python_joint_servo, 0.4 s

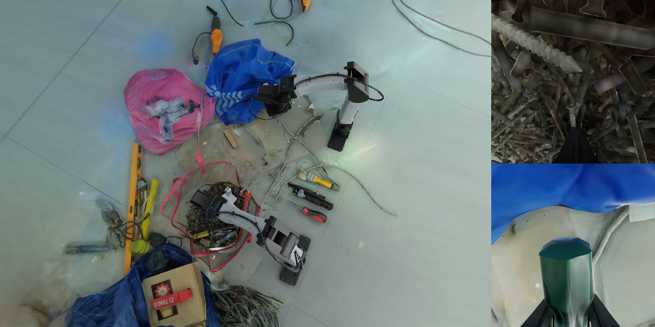R joints 17 96 72 -60 7 62, 315 -236 88, 14 -9 -99, -70 -71 -3, 25. L joints -7 109 76 -50 -1 99, 373 271 40, 14 0 -99, -96 26 -13, 0. Camera 195 372 1281, 11 -27 -96, -92 -39 0
right.servo_j([0.300, 1.682, 1.261, -1.045, 0.130, 1.076])
right.gripper.move(0.025)
left.servo_j([-0.117, 1.895, 1.325, -0.866, -0.020, 1.719])
left.gripper.move(0.000)

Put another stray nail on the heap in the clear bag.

right.servo_j([0.363, 1.592, 1.199, -1.100, 0.104, 0.738])
right.gripper.move(0.000)
left.gripper.move(0.016)
